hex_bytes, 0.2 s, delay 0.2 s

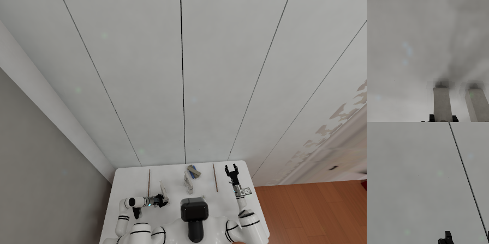R 327 1150 559, -19 -28 94, 95 21 25, 62. L -160 1276 359, 61 75 26, -39 0 92, 30. Camera 1355, -2 75 66, 100 2 0

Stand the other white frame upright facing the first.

800800800800800800000809801811800800800FFF
